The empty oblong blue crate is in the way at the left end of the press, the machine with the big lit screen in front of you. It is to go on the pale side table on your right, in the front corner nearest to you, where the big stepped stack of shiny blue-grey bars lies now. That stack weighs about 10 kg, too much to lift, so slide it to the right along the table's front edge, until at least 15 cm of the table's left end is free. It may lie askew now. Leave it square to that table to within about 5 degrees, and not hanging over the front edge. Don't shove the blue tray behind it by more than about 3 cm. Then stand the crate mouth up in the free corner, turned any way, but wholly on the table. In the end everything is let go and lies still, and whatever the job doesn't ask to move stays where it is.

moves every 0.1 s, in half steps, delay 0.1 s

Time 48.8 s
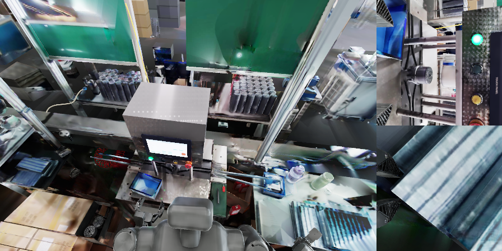C548 R686842297555582515549483415032e613729240 L447772349519526595598500480105e423720212

R540480494501502490500
R543480492499502490500
R540480494499502488500
R540480494501502488500
R540480494501502490500
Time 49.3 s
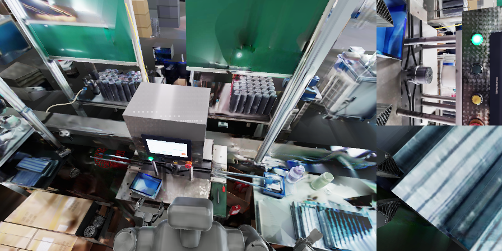C548 R688842297556582515550482415032e614729241 L447772349519526595598500480105e423720212

R540480494501502490500
R538480494501502490500
R500500500500500500500
R500500500
R494498504
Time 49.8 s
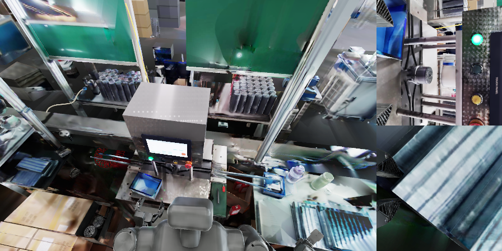C548 R689842296556581516550482415031e614729241 L447772349519526595598500480105e423720212

R496498504
R498498504
hold
hold
R502496502502502498500
R506494500502504498500
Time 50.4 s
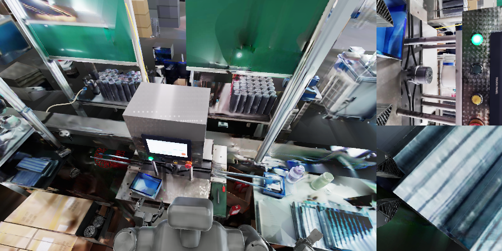C548 R688842296556581515550482415031e614728240 L447772349519526595598500480105e423720212

R510492501
R514490499498502496500
R516490499
R518488499500502494500
R520488499500502494500
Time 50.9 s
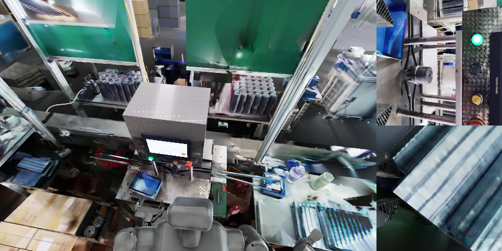C548 R688842297556581515549482414031e613728240 L447772349519526595598500480105e423720212

R522486497500502494500
R526486497498502492500
R528486498498502492500
R530486496500500492500
R530486496500500492500
R532484494500502492500
R534484494498502492500
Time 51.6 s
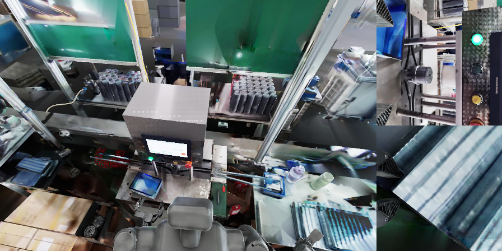C548 R688842297556581516549482415031e613729240 L447772349519526595598500480105e423720212

R537484492498502492500
R539484492498502492500
R539482492499502490500
R539482492499502490500
R539482492501502490500
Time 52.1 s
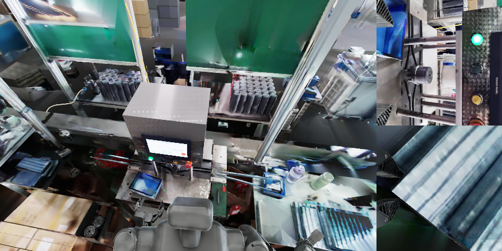C548 R690842296556581516550482415032e614729241 L447772349519526595598500480105e423720212

R539482490501502490500
R500500500500500500500
R500500500
R494498504
R494498502
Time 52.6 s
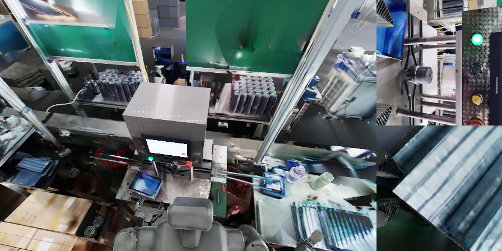C548 R690842296557581516550482415031e614728240 L447772349519526595598500480105e423720212

hold
hold
hold
R486486497500500502500 L470498498500494500500
R474474493500502504500 L438498494500486500500
R471468488498502504500 L424500492500484502500e466470502
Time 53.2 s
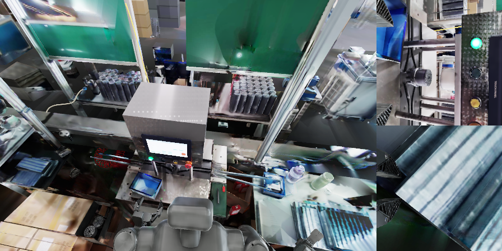C548 R688841296556581516550482415031e613728239 L445771349518525595598499482105e423720212

R463466490498502506500 L424502492498484502500e450468507
R452464495500502508500 L428500490498486502500
R450462499500504508500 L426500490500484502500
R448462505500504508505 L424500492500482502500e474478505
R445460515500504508505 L424500492500482500500e463476508
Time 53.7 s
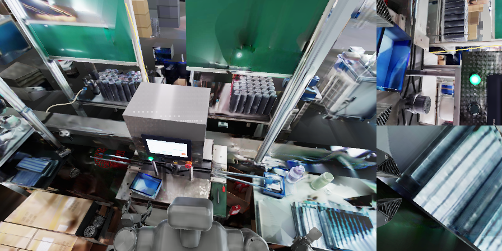C548 R678832296552584515549485414030e612720232 L427771348504525597600500496105e418714211

R443460519502504508500 L430500492498486500500
R465476512 L454502493498492502500
R465478508500502506505 L452498495500490502500
R451470511500506508505 L436498492500486500500e484486505
R443462521502504508500 L422498492500484502500e478482507
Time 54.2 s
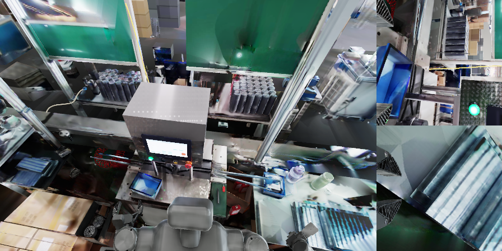C548 R665823301546587514546490412036e610717228 L410770346491526596600499509105e414710212

R465478512 L454500493498492502500
R465476510500502506505 L454500493500490502500
R451470511500506508505 L440498495500486500500
R443462521501504510500 L424498494500482502500e488494505
R465478510500502506500 L452496497500490502500e484492507
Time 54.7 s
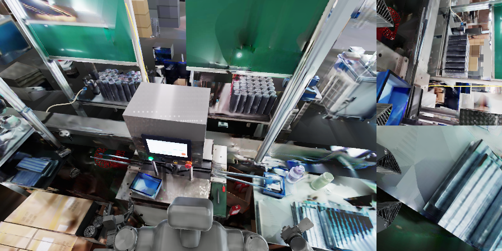C548 R653815306541590514544494410042e608716225 L395770345480526594598499521105e411708213

R467476510500502504506 L484498497
R453470513500504508505
R447464521502504508500
R467476512e488510493
R471482510502502504506e490512495
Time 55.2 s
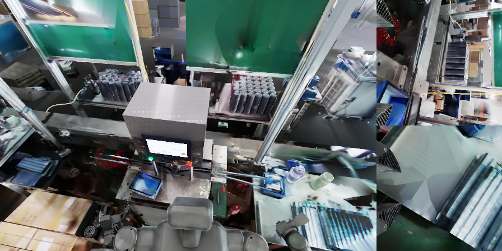C548 R642808310536592514542497409047e607715224 L391769344477526594597500524105e410707214

R471482508502504506506
R473482511 Le488494505
R480486507500502502500 Le488494505
R482490505
R486492503500502502500
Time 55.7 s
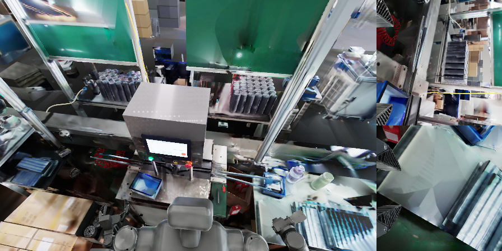C548 R635803313533593514540499408052e605717224 L391769344477526594597500523105e408706214

R488492503
R490494501500502504500
R490494501
R490492501
R492496500
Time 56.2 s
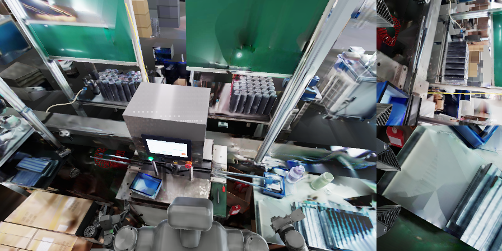C548 R632801314532594514539501408052e605717224 L391769344477526594597500524105e408706214

Re506492502
R502502496e506492502
R500502496
R500502496
R500504496
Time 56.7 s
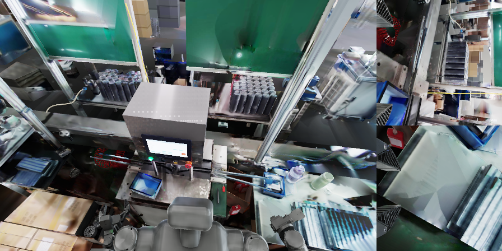C548 R632801314532594514539501408052e606717224 L391769344477526594597500524105e408706214

R500502496
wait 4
R496504504e500504502
R483510515504496504500e498514504
R462518536510490507500e496526508
R441526553514484509500e491542514
R414532571515478513500e489556521
R391530590519472517500e486568529
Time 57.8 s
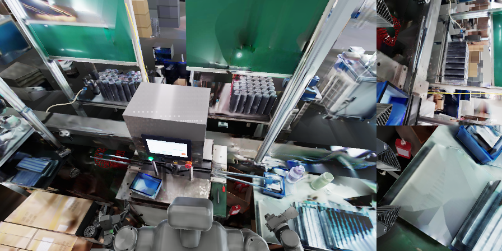C548 R623805321526594522547508412052e604723226 L391769344477526594597500524105e408706214

R368526607525468517500e484576537
R345518619529462520500e479580547
R319504626531456522500e479584559
R300486631535452520500e476586571
R280468628537446518500e473584583
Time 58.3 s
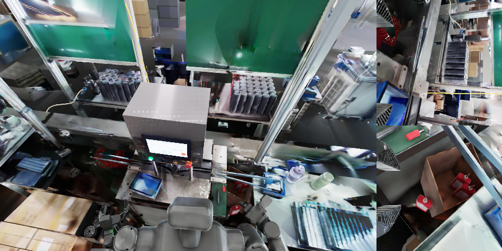C548 R591810345503590544567531432052e601739235 L391769344477526594597500524105e408706214

R265448617537440518500e473578595
R256426602539436516500e470572606
R253412582541434512500e469562614
R253404554544432508500e469550618
R262400525542430502500e469536622
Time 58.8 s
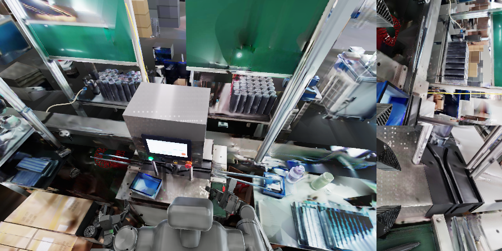C548 R528795373459567562583555495052e593758261 L391769344477526594597500524105e408706214

R278404495540428498500e469526626
R299412477542430494500e471512625
R324430458541434488500e473500621
R349448441537436484500e473490615
R377466437535440480500e474482607
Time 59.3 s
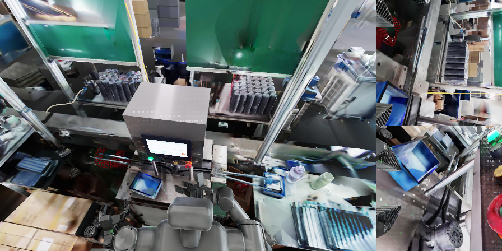C548 R478776368428551547569541560052e586762290 L391769344477526594597500524105e408706214

R405482439533448478500e476476597
R427496442529454478500e481472585
R447506449525460479500e484470575
R464510462523466479500e486472561
R478512471519474481500e487476549
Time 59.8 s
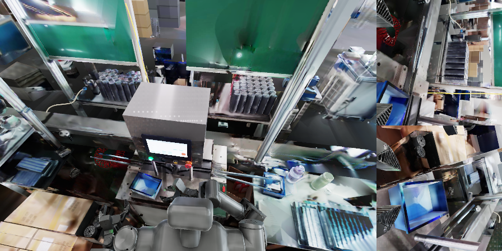C548 R458774354422556529542511590052e581757311 L391769344477526594597500524105e408706214

R487510481513482487500e492480536
R495508490508488492500e499488520
R498502498504494498500e500494508
hold
hold
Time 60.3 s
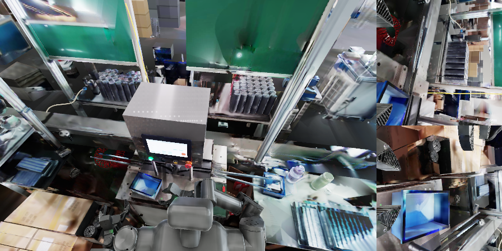C548 R456777350424559525531500595052e579754318 L391769344477526594597500524105e408706214

hold
hold
R478514507500500500500
R455532517500502498500
R443542519
R443542519
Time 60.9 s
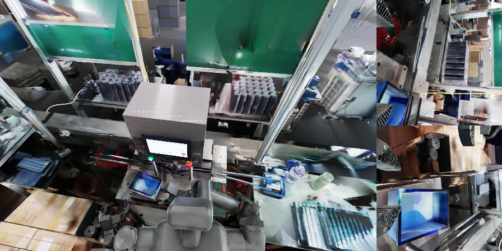C548 R450780353424560526532500595052e575754319 L391769344477526594597500524105e408706214

R445544519498500498500
R445544519
R445542521498502498500
R447544521
R467526510e473488518
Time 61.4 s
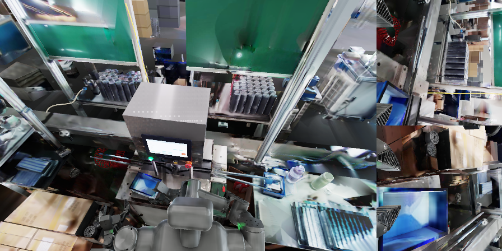C548 R436790358425560526533500594052e563755322 L391769344477526594597500524105e408706214

R473526511e479486521
R471528518
R469532512500500496500
R482518505
R486514505
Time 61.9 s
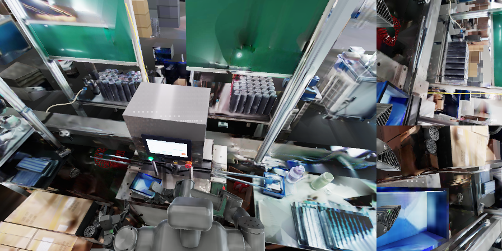C548 R429797361425561526533500594052e556753324 L391769344477526594597500524105e408706214

R488518507
R486520503e491490512
R490516503e493488514
R492514506
R492512504
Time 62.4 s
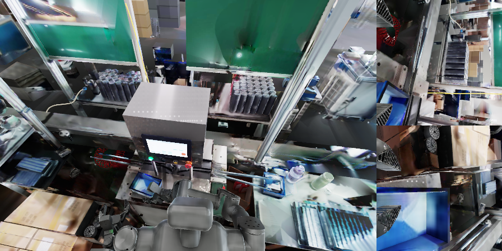C548 R426800362426561526533500594052e554752326 L391769344477526594597500524105e408706214

R490512501
R492514504
R496510502498502500460
R498504500498502500460
R498500500500500500460e502494508
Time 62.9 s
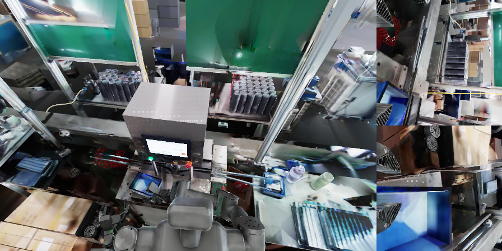C548 R424803363426562526533500594035e552752326 L391769344477526594597500524105e408706214

R500500502500500500474e502492508
R502502502500500500487
R502504500500500500494
R502502500500500500494
R502502500500500500494
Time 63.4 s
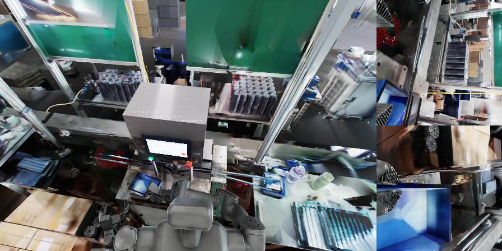C548 R424802363425561526533500594007e552751327 L391769344477526594597500524105e408706214

hold
hold
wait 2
R506480492
R511458485
R522448473
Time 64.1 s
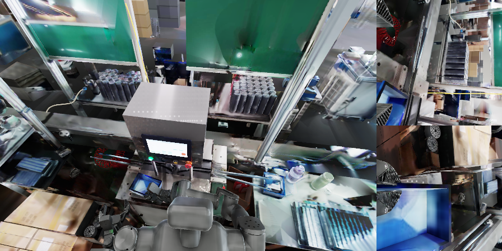C548 R426802361426563526533500594007e553751327 L391769344477526594597500524105e408706214

R526446471502496504494
R528460470e538494506
R515468483
R513474489
R517480491
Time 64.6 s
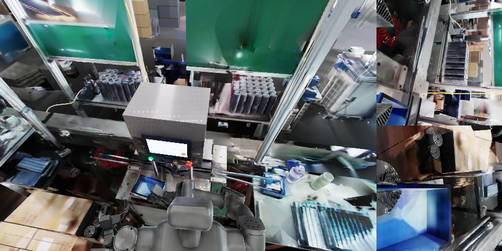C548 R432795355426563525532501595007e560750327 L391769344477526594597500524105e408706214

R518484495502498502494
R512482497
R508482496
R506482498e516490509
R506484498502498504494e516488509
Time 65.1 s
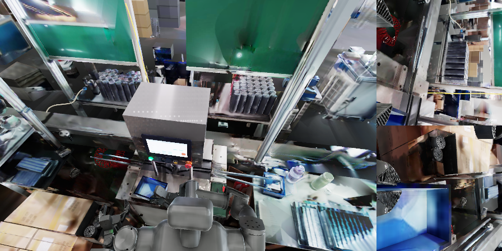C548 R438794353426563524531501595007e566750327 L391769344477526594597500524105e408706214

R506484498
R504484498
R498486500
R494486502
R494486502
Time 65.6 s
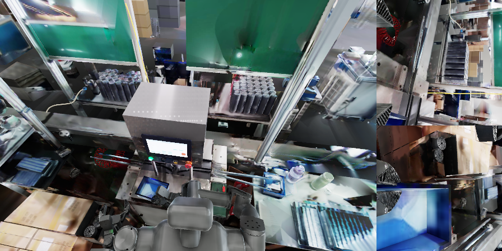C548 R440793352426563523530501595007e569749328 L391769344477526594597500524105e408706214

R494486502
R492488502
R492488502
R494488504
R496492504
R498494502
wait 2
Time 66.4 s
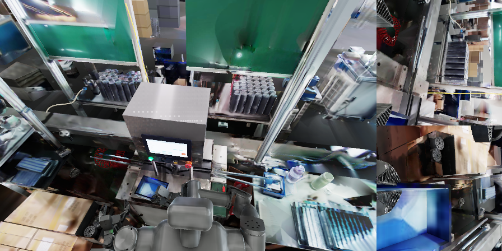C548 R439792352425562524530500595007e569749328 L391769344477526594597500524105e408706214

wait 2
R528500496500498500494
R557500491500496500494
R575504492500496498494
R573502490500496498494
R573500488500496500494
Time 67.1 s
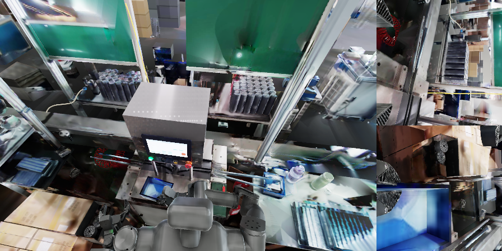C548 R450791351424562521528500596007e580746326 L391769344477526594597500524105e408706214

R573502488500494500494
R573504488
R573502488
R573502486
R573504484
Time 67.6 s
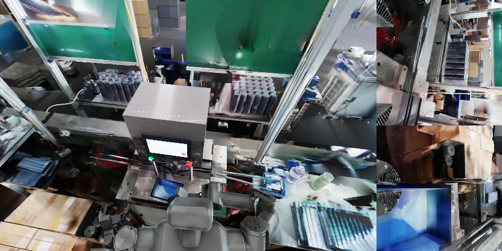C548 R468791348423561519525500597007e597740320 L391769344477526594597500524105e408706214

R573504484500504500494
R573504484500506500494
R571506480498508498494
R571506480498508498494
R571504480498510500494
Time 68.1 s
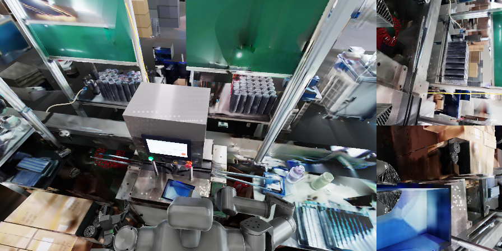C548 R485791345425561523529500596007e613732309 L391769344477526594597500524105e408706214

R573506480498512500494
R573506478498514498494
R573504478498516498494
R571504478498516500494
R573506478498518500494
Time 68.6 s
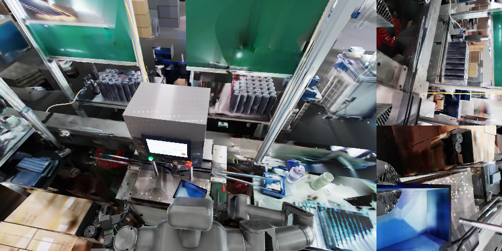C548 R503791342428561532540500592007e625721295 L391769344477526594597500524105e408706214

R573508476498520498494
R572508474498520498494
R572508474498520500494
R573510476496522500494
R575512478496522498494
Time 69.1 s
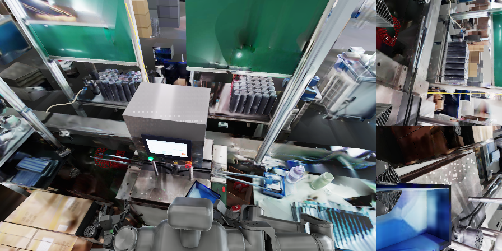C548 R521791338434561545556499583007e631707282 L391769344477526594597500524105e408706214

R573512478498522498494
R575514480498522500494
R577520480496522498494
R579520482496522498494
R577518482498522498494
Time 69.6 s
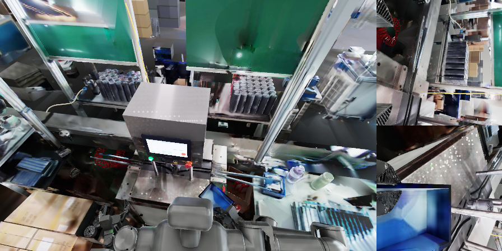C548 R538792335444561556571500571007e632695275 L391769344477526594597500524105e408706214

R579520482498524498494
R577522482496524498494
R577522484496522498494
R577522484498522498494
R579524486498522498494
